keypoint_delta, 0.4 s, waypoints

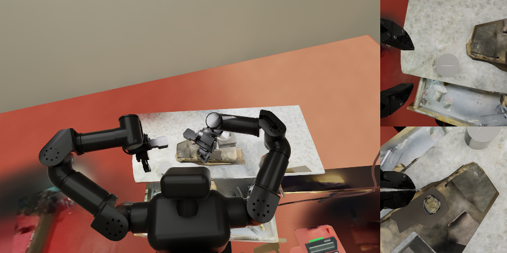R 53 1136 508, 1 100 1, 58 -1 81, 1. L -248 1059 459, 0 100 1, 23 0 -97, 69. Camera 1214, -2 84 54, 100 3 0

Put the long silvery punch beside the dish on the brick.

R538499536506500499487500498 L500500500501500495499500504
